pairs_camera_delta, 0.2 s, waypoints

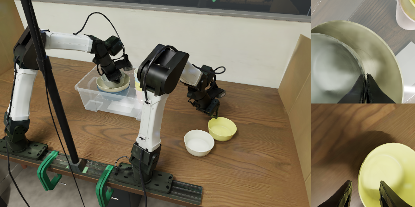R 248 48 994, 51 58 64, 59 31 -75, 33. L -187 -110 1120, 22 50 84, 44 71 -55, 4. Camera 728, 1 -79 -62

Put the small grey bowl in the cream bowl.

R: position x=+2 y=+15 z=+15 rotation rx=-0.3 ry=+0.0 rz=+0.4 grip=-1 | L: position x=-5 y=+24 z=+12 rotation rx=-1.1 ry=-1.3 rz=+1.0 grip=-4
